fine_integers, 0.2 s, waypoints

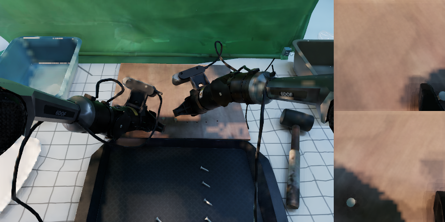R 471 -34 29, 51 27 -82, 48 -88 1, 0. L 434 78 28, 64 -32 -70, -46 -89 -1, 18. Camera 0 47 531, 67 -3 -74, -1 -100 3
47074,-3418,2909,-27765,-7178,-8802,0,43416,7779,2772,26691,-6495,11276,1826

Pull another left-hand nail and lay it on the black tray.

47080,-3410,2891,-27720,-7214,-8883,0,43410,7689,2829,26747,-6323,11320,1863
